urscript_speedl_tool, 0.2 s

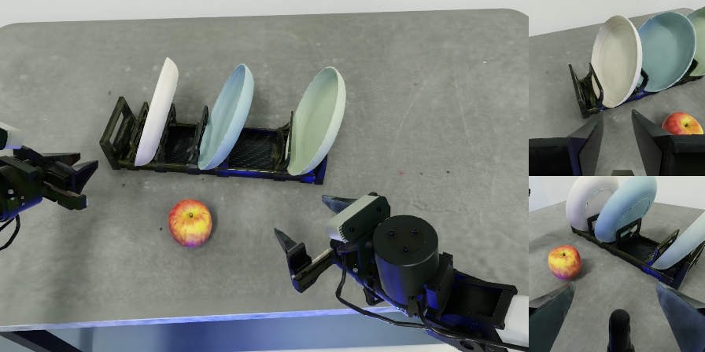R 58 499 278, -60 38 71, 78 7 62, 88. L -258 452 342, 41 49 77, 89 -5 -45, 30. Camera 610, 0 82 58, 100 0 0

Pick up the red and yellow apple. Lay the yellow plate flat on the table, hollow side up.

speedl(in_tool([0.027, -0.108, 0.084, 0.32, -0.20, -0.25]), a=5) # right
rq_move(0) # right
speedl(in_tool([0.058, 0.011, 0.045, -0.35, -0.23, 0.07]), a=5) # left
rq_move(168) # left
